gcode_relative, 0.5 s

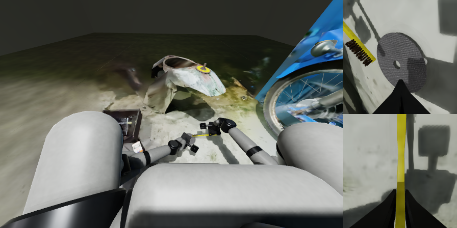R 470 -246 84, 0 9 -100, 100 -8 0, 11. L 438 -68 48, 49 -42 -77, -59 49 -64, 0. Base. Camera 69 60 739, 68 0 -73, 1 -100 1

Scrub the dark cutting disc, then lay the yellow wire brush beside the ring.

T1 G91 G1 X0.0 Y-2.8 Z-8.6 A-0.2 B0.0 C0.1 S0.0
T2 G91 G1 X7.5 Y1.8 Z-15.9 A0.5 B-0.6 C0.1 S0.0
M100 (base) 2.5 -1.5 0.0
